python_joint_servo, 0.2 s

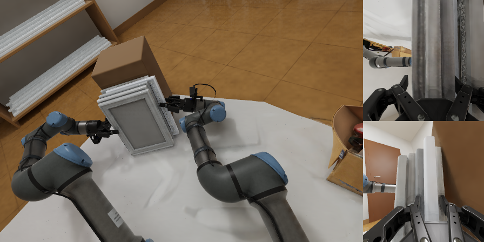R joints -61 -168 -26 -108 209 -111, 785 296 221, -20 89 42, 92 31 -23, 47. L joints -39 -142 -49 -143 39 -35, 652 509 188, 25 -93 -26, 92 31 -23, 87. Camera 152 -202 881, 56 39 -73, 24 -92 -31
right.servo_j([-1.068, -2.929, -0.447, -1.882, 3.655, -1.936])
right.gripper.move(0.047)
left.servo_j([-0.689, -2.478, -0.863, -2.505, 0.681, -0.607])
left.gripper.move(0.087)

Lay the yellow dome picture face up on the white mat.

right.servo_j([-1.068, -2.932, -0.439, -1.882, 3.652, -1.940])
right.gripper.move(0.006)
left.gripper.move(0.088)
